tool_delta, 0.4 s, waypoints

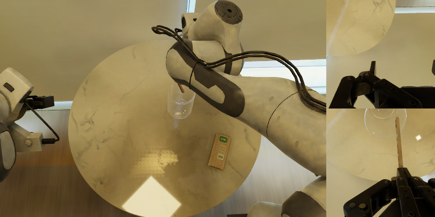R 37 810 523, -32 93 17, -56 -4 -82, 5. L -350 705 350, -2 85 52, -100 0 -5, 87. Camera 1117, 0 91 42, 100 0 0

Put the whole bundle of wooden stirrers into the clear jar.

R512486497505488500495
